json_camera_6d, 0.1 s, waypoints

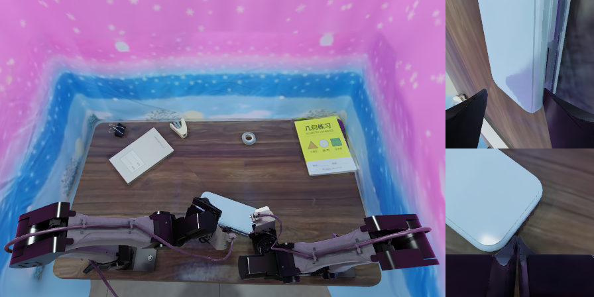R 112 270 848, -22 -41 88, 96 -27 11, 0. L -61 201 852, 46 -7 88, -29 93 23, 62. Camera 891, -1 -49 -87
{"right": {"position": [0.112, 0.270, 0.848], "rotation": [-0.194, -0.870, -0.454, 0.956, -0.271, 0.112], "gripper": 0.000}, "left": {"position": [-0.061, 0.201, 0.852], "rotation": [0.840, 0.357, -0.408, -0.286, 0.931, 0.225], "gripper": 0.062}}

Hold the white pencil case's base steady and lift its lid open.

{"right": {"position": [0.112, 0.270, 0.848], "rotation": [-0.189, -0.873, -0.449, 0.955, -0.271, 0.124], "gripper": 0.000}, "left": {"position": [-0.050, 0.193, 0.836], "rotation": [0.826, 0.345, -0.447, -0.264, 0.936, 0.234], "gripper": 0.061}}
